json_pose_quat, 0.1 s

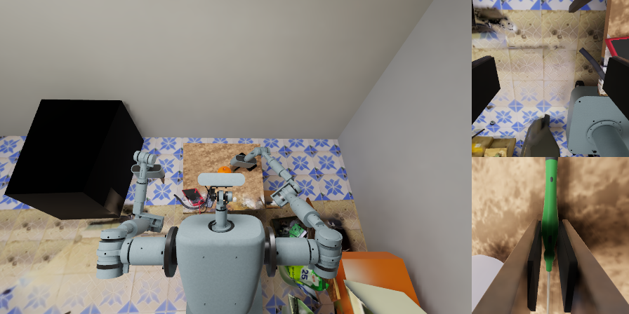R 642 -58 18, 8 43 -90, 7 -90 -42, 12. L 455 419 203, 2 0 -100, 4 -100 0, 88. Camera -134 -33 1491, 51 -2 -86, 0 -100 2
{"right": {"position": [0.642, -0.058, 0.018], "rotation": [0.219, -0.974, -0.025, -0.047], "gripper": 0.012}, "left": {"position": [0.455, 0.419, 0.203], "rotation": [0.001, -1.000, -0.021, -0.012], "gripper": 0.088}}

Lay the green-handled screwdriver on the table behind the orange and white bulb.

{"right": {"position": [0.641, -0.052, 0.020], "rotation": [0.220, -0.974, -0.024, -0.048], "gripper": 0.024}, "left": {"position": [0.455, 0.421, 0.205]}}
